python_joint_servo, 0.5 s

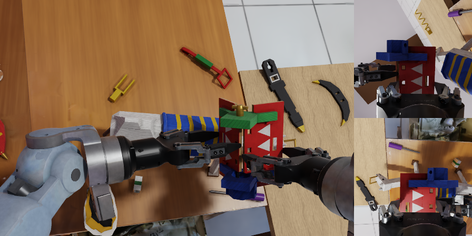R joints 41 50 -77 121 -31 7 -62, 458 -37 242, 45 18 -87, -16 98 12, 74. L joints 17 -39 36 -83 84 -27 -42, 490 20 220, 18 -98 -12, 53 20 -82, 74. Camera 294 213 872, 34 -16 -93, -6 -99 14
right.servo_j([0.715, 0.870, -1.349, 2.112, -0.542, 0.119, -1.077])
right.gripper.move(0.074)
left.servo_j([0.296, -0.688, 0.633, -1.450, 1.463, -0.477, -0.738])
left.gripper.move(0.074)

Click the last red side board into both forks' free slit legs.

right.servo_j([0.715, 0.869, -1.350, 2.112, -0.543, 0.119, -1.078])
right.gripper.move(0.032)
left.servo_j([0.296, -0.683, 0.632, -1.451, 1.463, -0.477, -0.741])
left.gripper.move(0.085)
